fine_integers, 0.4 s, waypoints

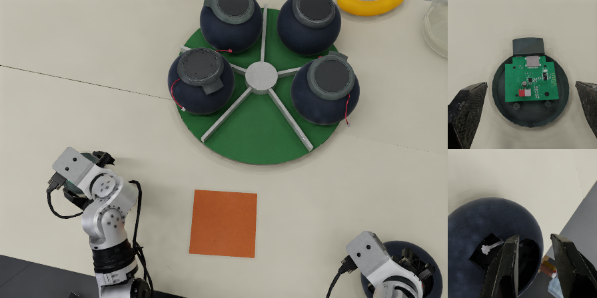R 256 -305 123, 57 -30 -76, 62 -45 64, 25. L 301 299 53, 29 69 -66, 93 -38 1, 75. Camera 140 -23 842, 32 7 -95, 21 -98 0
25628,-30462,12344,22212,11713,5215,2475,30084,29901,5299,-20814,-14037,-9518,7498

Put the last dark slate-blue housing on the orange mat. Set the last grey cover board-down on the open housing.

24241,-34681,13572,22301,10432,3986,2551,30083,29892,5293,-20813,-14012,-9530,7586
